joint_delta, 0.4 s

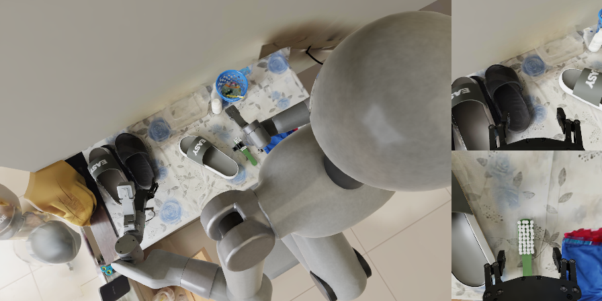R joints 32 14 -91 -88 109 11 -72, 243 31 78, 19 3 -98, 16 -99 0, 70. L joints 34 14 -48 -99 0 7 -67, 253 441 226, 76 -29 -59, -37 -93 -2, 70. Camera 42 222 1158, 19 -10 -98, -47 -88 0

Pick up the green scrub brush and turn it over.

R497485492536494495522482
